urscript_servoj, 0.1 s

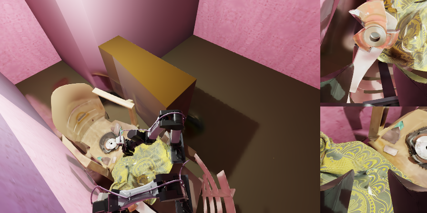R joints -1 91 25 37 -15 -3, 370 -117 263, 85 24 -47, 23 -97 -7, 52. L joints 9 103 77 -58 9 17, 320 183 312, 15 -13 -98, -15 -98 11, 63. Camera 136 265 1327, -3 -58 -82, -100 5 0
servoj([-0.0218, 1.5963, 0.4298, 0.6528, -0.2633, -0.0581]) # right
rq_move(101) # right
servoj([0.1546, 1.7900, 1.3502, -1.0047, 0.1573, 0.2900]) # left
rq_move(71) # left

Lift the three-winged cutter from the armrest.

servoj([0.0747, 1.3950, 0.3481, 0.6527, -0.1805, -0.0318]) # right
rq_move(106) # right
servoj([0.1418, 1.8640, 1.3347, -0.9714, 0.1759, 0.3190]) # left
rq_move(73) # left
